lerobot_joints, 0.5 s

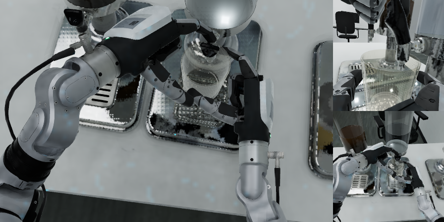R joints -11 -17 29 31 1 -26 -23, 389 -34 132, 40 92 -2, 91 -39 10, 82, tips 12 86 174, 11 189 178, -1 112 104, -22 117 102, -41 127 102. L joints -28 29 -14 -23 23 33 -46, 350 -10 224, -17 -84 -51, 97 -22 4, 96, tips 13 82 167, 16 200 176, 17 111 101, 38 117 97, 57 126 94. Camera 57 -13 809, 34 6 -94, 17 -99 0
{"right_j1.pos": -11.2, "right_j2.pos": -17.3, "right_j3.pos": 28.6, "right_j4.pos": 31.0, "right_j5.pos": 0.7, "right_j6.pos": -25.9, "right_j7.pos": -23.4, "right_grip.pos": 86, "right_thumb_x.pos": 11.7, "right_thumb_y.pos": 85.8, "right_thumb_z.pos": 173.6, "right_index_x.pos": 10.8, "right_index_y.pos": 189.2, "right_index_z.pos": 178.0, "right_middle_x.pos": -1.2, "right_middle_y.pos": 112.0, "right_middle_z.pos": 104.4, "right_ring_x.pos": -22.0, "right_ring_y.pos": 117.2, "right_ring_z.pos": 101.8, "right_little_x.pos": -41.1, "right_little_y.pos": 127.1, "right_little_z.pos": 101.9, "left_j1.pos": -28.3, "left_j2.pos": 28.8, "left_j3.pos": -13.7, "left_j4.pos": -23.4, "left_j5.pos": 22.6, "left_j6.pos": 33.5, "left_j7.pos": -46.0, "left_grip.pos": 100, "left_thumb_x.pos": 12.9, "left_thumb_y.pos": 81.6, "left_thumb_z.pos": 167.2, "left_index_x.pos": 16.2, "left_index_y.pos": 200.1, "left_index_z.pos": 175.8, "left_middle_x.pos": 16.9, "left_middle_y.pos": 111.2, "left_middle_z.pos": 101.5, "left_ring_x.pos": 37.8, "left_ring_y.pos": 117.3, "left_ring_z.pos": 96.8, "left_little_x.pos": 57.1, "left_little_y.pos": 126.0, "left_little_z.pos": 93.7}

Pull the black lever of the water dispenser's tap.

{"right_j1.pos": -11.2, "right_j2.pos": -17.3, "right_j3.pos": 28.6, "right_j4.pos": 31.0, "right_j5.pos": 0.7, "right_j6.pos": -25.9, "right_j7.pos": -23.4, "right_grip.pos": 61, "right_thumb_x.pos": 11.7, "right_thumb_y.pos": 85.7, "right_thumb_z.pos": 173.6, "right_index_x.pos": 10.7, "right_index_y.pos": 189.0, "right_index_z.pos": 178.1, "right_middle_x.pos": -1.2, "right_middle_y.pos": 112.0, "right_middle_z.pos": 104.4, "right_ring_x.pos": -22.0, "right_ring_y.pos": 117.2, "right_ring_z.pos": 101.8, "right_little_x.pos": -41.1, "right_little_y.pos": 127.1, "right_little_z.pos": 101.9, "left_j1.pos": -27.9, "left_j2.pos": 29.1, "left_j3.pos": -13.7, "left_j4.pos": -23.9, "left_j5.pos": 21.8, "left_j6.pos": 33.3, "left_j7.pos": -47.0, "left_grip.pos": 100, "left_thumb_x.pos": 12.9, "left_thumb_y.pos": 81.6, "left_thumb_z.pos": 167.2, "left_index_x.pos": 16.2, "left_index_y.pos": 200.1, "left_index_z.pos": 175.8, "left_middle_x.pos": 16.9, "left_middle_y.pos": 111.2, "left_middle_z.pos": 101.5, "left_ring_x.pos": 37.8, "left_ring_y.pos": 117.3, "left_ring_z.pos": 96.8, "left_little_x.pos": 57.1, "left_little_y.pos": 126.0, "left_little_z.pos": 93.7}
